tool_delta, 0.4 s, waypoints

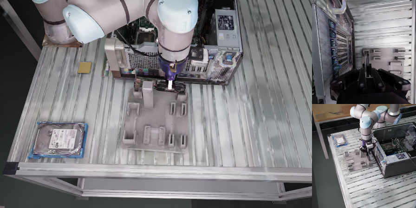R 41 603 381, 1 100 7, -9 7 -99, 16. Camera 700, 0 89 46, 100 0 0

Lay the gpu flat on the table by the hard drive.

R497478451513492498484
